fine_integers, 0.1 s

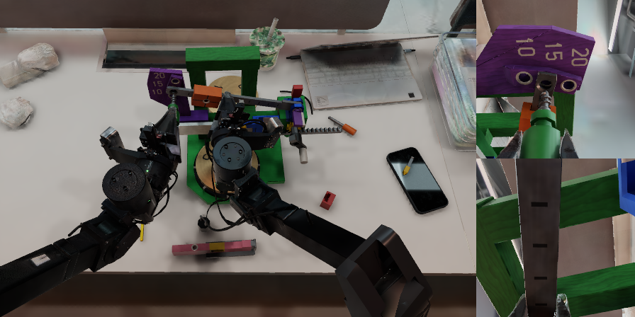R 484 64 236, 99 17 -2, -6 25 -97, 18. L 410 150 262, 99 -11 -1, 1 0 100, 23. Camera 17 -5 862, 48 4 -88, 11 -99 1
48441,6381,23564,-11200,12301,-8767,1794,40989,14957,26198,12649,11350,11196,2344

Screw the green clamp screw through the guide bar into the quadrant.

48417,6376,23565,-11192,12310,-8776,407,41490,15047,26340,12562,11456,11312,972
